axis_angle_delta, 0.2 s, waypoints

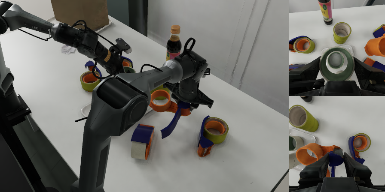R 431 -223 142, 23 16 -96, 32 -94 -8, 40. L 374 32 142, 55 -9 -83, -16 -99 0, 86. Camera -74 -582 749, 48 54 -69, 75 -66 0

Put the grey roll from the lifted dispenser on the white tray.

right position: -0.1 0.1 0.0; rotation: -0.49 -0.15 -0.86 0.7; gripper: 0.0
left position: 0.4 0.2 -3.6; rotation: -0.55 0.15 -0.82 0.6; gripper: 4.5
